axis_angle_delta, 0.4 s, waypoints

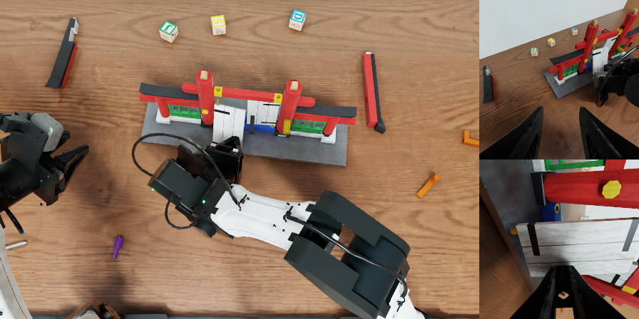R 351 39 72, 85 -28 -46, 46 -6 89, 16. L 288 294 220, 70 -51 -50, -59 -81 0, 41. Camera 31 37 885, 33 -1 -94, 1 -100 1

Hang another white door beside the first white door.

right position: 0.7 -0.2 -0.1; rotation: -0.61 -0.79 0.01 1.9; gripper: 0.1
left position: 0.0 0.0 0.0
